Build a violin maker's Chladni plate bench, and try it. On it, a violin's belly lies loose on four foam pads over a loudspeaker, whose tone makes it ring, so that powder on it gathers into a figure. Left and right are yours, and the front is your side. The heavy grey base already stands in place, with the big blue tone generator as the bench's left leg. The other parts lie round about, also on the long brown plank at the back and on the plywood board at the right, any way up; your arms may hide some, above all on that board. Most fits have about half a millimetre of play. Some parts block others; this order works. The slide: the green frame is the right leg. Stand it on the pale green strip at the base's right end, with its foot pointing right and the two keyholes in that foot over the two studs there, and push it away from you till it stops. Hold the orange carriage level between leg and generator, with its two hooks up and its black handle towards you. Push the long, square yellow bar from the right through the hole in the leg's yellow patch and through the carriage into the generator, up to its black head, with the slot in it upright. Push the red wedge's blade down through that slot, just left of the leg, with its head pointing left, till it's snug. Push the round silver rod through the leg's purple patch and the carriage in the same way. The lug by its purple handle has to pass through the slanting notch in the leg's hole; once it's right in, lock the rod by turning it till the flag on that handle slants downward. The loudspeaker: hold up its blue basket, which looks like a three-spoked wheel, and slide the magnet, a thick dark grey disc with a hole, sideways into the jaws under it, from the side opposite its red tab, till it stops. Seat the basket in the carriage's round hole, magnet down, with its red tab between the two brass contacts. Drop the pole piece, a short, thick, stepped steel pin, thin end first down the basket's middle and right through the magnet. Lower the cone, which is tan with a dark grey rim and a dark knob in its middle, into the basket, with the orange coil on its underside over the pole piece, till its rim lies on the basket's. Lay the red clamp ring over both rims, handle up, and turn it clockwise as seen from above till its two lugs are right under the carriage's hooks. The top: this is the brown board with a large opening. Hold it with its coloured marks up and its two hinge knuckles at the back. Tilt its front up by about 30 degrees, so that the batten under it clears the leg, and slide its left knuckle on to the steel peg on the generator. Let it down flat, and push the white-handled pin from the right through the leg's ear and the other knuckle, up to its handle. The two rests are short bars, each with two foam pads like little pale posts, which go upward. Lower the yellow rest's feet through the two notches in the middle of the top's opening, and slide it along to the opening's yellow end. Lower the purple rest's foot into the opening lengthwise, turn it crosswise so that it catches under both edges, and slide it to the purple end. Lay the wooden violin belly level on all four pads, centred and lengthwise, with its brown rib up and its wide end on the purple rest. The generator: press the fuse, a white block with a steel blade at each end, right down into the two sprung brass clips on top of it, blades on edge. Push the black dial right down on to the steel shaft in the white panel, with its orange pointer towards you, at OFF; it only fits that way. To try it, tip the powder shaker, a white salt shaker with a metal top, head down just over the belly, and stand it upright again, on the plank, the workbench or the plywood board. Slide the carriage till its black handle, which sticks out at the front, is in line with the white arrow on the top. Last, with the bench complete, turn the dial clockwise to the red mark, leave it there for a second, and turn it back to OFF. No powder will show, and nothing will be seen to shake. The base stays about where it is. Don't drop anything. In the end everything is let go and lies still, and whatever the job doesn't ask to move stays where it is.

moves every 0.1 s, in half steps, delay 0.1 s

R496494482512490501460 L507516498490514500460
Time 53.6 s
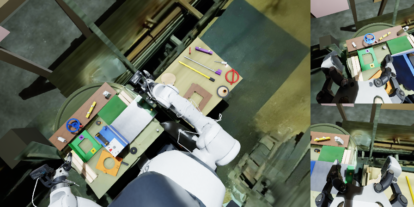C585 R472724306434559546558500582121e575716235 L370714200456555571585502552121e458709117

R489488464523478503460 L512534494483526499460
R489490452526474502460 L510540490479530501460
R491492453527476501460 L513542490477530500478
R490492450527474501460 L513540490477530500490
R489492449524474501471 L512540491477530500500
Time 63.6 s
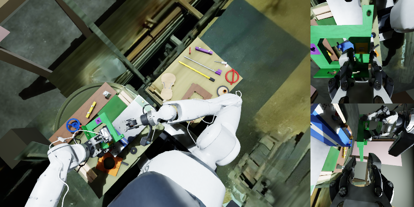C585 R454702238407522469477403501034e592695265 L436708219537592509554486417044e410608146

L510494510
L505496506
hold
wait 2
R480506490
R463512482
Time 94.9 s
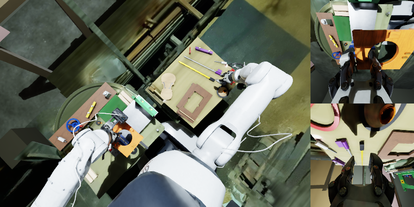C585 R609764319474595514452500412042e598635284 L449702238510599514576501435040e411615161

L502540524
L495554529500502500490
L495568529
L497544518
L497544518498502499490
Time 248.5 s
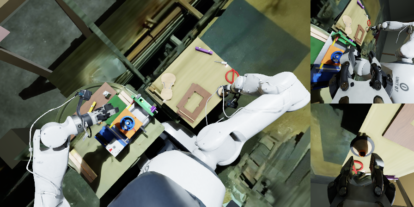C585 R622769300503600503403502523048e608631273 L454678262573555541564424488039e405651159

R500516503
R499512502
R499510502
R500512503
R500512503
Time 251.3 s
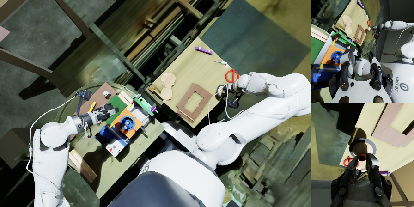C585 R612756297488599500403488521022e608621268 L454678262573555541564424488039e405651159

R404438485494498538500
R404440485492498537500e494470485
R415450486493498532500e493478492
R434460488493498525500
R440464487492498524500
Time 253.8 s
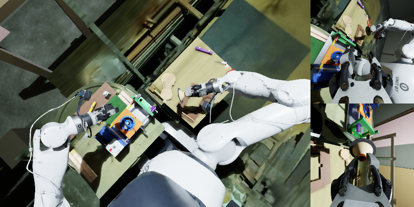C585 R537717284411541479454419536022e611621264 L454678262573555541564424488039e405651159

R458484489495502516500
R457486490497502518500
R442478486497502523500
R433476482495502526500
R434476485497502528500
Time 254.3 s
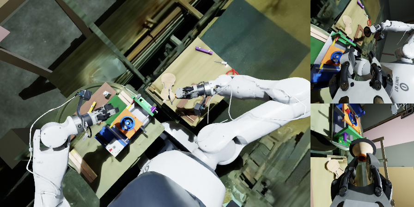C585 R523712281404522480472412539022e611629268 L454678262573555541564424488039e405651159

R432476484497502528500
R437478484498502526500
R438476483499502527500
R435476483501502528500
R444480485499500524500
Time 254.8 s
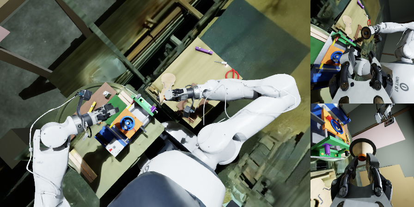C585 R508707278402500482493408540022e609639274 L454678262573555541564424488039e405651159

R442480486501500526500
R437476490503502530500
R448480488502500524500
R448480488502500524500
R439476491504502531500
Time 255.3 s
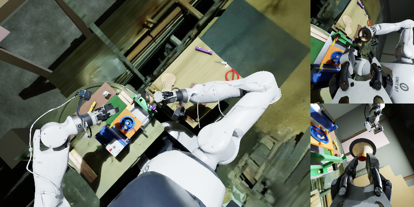C585 R493701275405476483516409538022e602655281 L454678262573555541564424488039e405651159

R448480488503500525500
R450480490505498524500
R448476493506500525500
R453480492502502524500
R477492497500502513500
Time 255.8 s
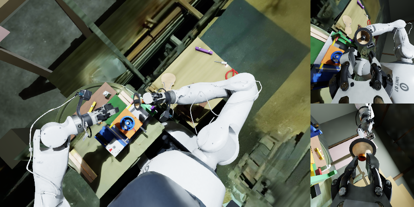C585 R479695272413455481537414534022e594670283 L454678262573555541564424488039e405651159

R482492497500500510500
R478490496503500512500
R475488493503500512500
R480490497501500508500
R486492499501500508500e495532484
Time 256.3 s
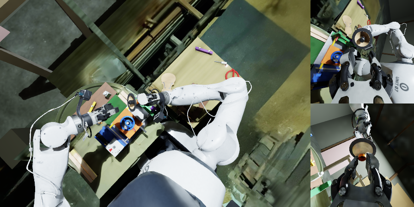C585 R474693271417448480544417533022e590678281 L454678262573555541564424488039e405651159

R487492500502500507500e499534479
R490496500501502506500
R491496498501502506500
R488494499501500506500
R490496500e499530479
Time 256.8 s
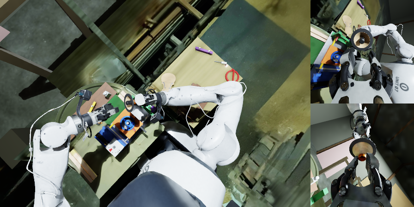C585 R471691270420444479549419532022e589684278 L454678262573555541564424488039e405651159

R494496501e503524480
hold
hold
hold
hold
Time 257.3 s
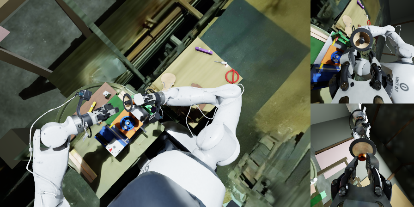C585 R470690270421443479550419532022e589688276 L454678262573555541564424488039e405651159

L516512512499502502500
L529522522
L531526521
L516518512
L513514510498500499500
L512514511
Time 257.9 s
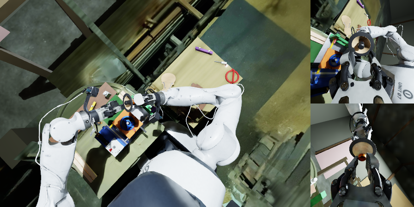C585 R470690270421443479550419532022e589688276 L460681266574555540564424487039e406652163

L516516509
L508512506
L508510503
L506510505
L509510504
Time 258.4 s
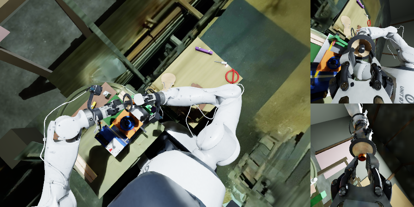C585 R470690270421443479550419532022e589688276 L463684268574555540563424488039e407653165

L511510506
L511512506
L505508504
L500504500497500500494
L497502500499500502494
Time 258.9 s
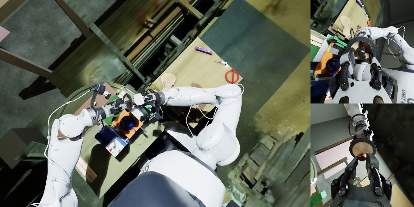C585 R470690270421443479550419532022e589688276 L465685269574555539563424488038e408654166

L500502500500500500488
L500500500500500500488
L500500500500500500488
L500502500500500500488
L500500500500500500488
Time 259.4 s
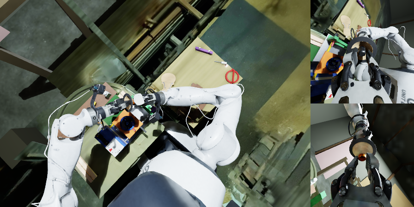C585 R470690270421443479550419532022e589688276 L465686269574555539564424488022e408654167

L500500500500500500489
L500500500500500500494
L500500500500500500494
L500500500500500500494
L500500500500500500504
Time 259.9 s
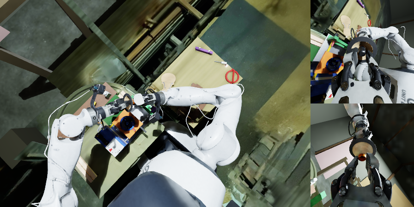C585 R470690270421443479550419532022e589688276 L464686269574555539564424488021e408654167

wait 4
R500500500499500502514
R500500500499500502512
R501500498502500501508
hold
hold
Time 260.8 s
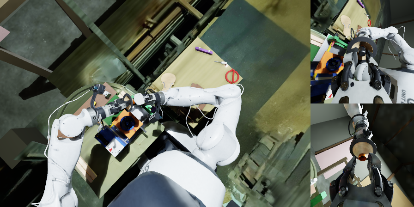C585 R470691270421443479550419532033e589688275 L464686269574555539564424488021e408654166

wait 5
R524516508 L495526484498502516500
R548534514 L489552469493504532500
R535530514 L489540474495502524500
R535526514500502497500e525508474 L487542475495502524500
R549530515500500497500e533508467 L486552469493502532500
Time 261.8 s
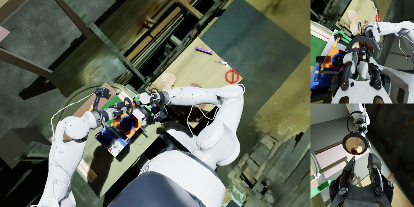C585 R478695272421443477550419531034e592686274 L463695264563569536576436489021e407651165

R538528513 L493536477496502522500
R538522516500504487500 L493528480497502518500
R554518521503502480500 L487536478496502525500
R564520521504502475500e552432502 L491540473495502526500
R564520518505502474500e546428502 L491540473495502526500e498502499
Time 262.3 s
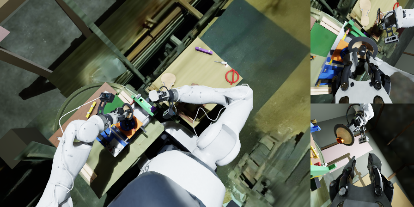C585 R491702277414453478540413529034e600677273 L461705258546583531588454490021e406649164

R565520520503502472500 L489544472495502526500e500504500
R563520520502500474500 L495542471495502524500
R561522516505500474500 L493542472493502525500
R561526519503496477500 L492542474495504526500
R539518505501498483500 L498524483496504515500
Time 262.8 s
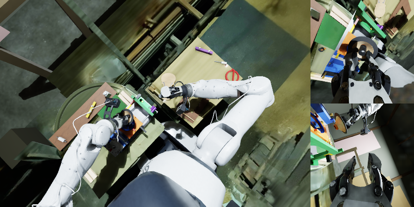C585 R507706283406473478521406526034e607660274 L458716251525593527597476490021e406647165

R537516508503504480500 L497522485496502515500
R555516514502506474500e595524379 L490532480496500522500
R583522530505508466500e596518364 L493544470492504527500
R587520544510512467500e569504386 L492542471493504525500
R575514537508508476500 L495544481495502519500e508514513
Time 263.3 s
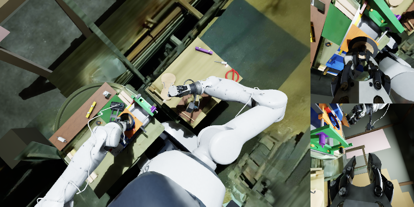C585 R520712286402495478500403523034e618659260 L456725245508597522599494489021e408647168

R567514528505504476500 L495548486498502513500e507526510
R563518526507504475500e522504441 L501550486497502508500
R565516524505504476500e519512439 L499530492
R565512530507506478500 L500510497
R563514530507504478500
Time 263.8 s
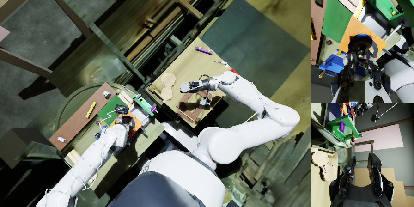C585 R536716292403518481479404518034e624658246 L455733243502598521599501488021e409649170

R563518526504504475500e507506468
R566520525505504474500e507514465
R563512530507504478500
R562512527505502476500
R566518525504502475500e502506484
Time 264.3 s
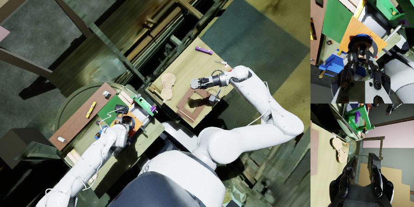C585 R551721297409538483460410515034e625658241 L455733243502598521599501488021e409649170

R565518524505504476500e502514481
R561514529507506478500
R562516527505504476500
R563518523505502476500
R563520523504502475500e498506499
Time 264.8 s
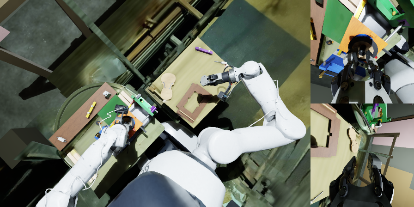C585 R569727304421560487439422512034e626657239 L455733243502598521599501488021e409649170

R567520524505502474500e498510499
R561516529507504478500
R561518526505504476500
R565522524504502475500
R565520524504502475500e497506508
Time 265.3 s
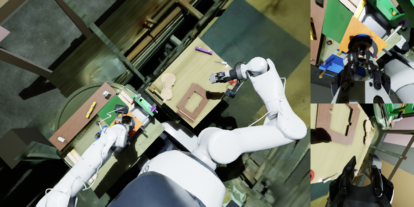C585 R586733309437577491423438511034e626656240 L455733243502598521599501488021e409649170

R563520526504502475500e498510506
R559518528507504478500
R561520526505502476500
R563524523505502476500
R562524524505502476500
